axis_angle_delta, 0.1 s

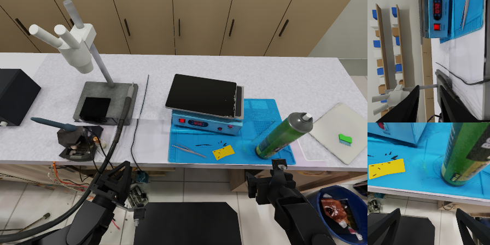R 339 -226 44, 72 5 -69, 9 -100 2, 79. L 340 182 128, 92 -34 -17, -16 6 -98, 29. Base. Camera 218 24 587, 50 0 -86, 0 -100 0

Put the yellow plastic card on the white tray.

right position: 1.9 4.7 0.5; rotation: 0.17 0.43 0.89 6.0; gripper: 8.8
left rotation: 1.00 0.08 -0.02 0.2; gripper: 2.9
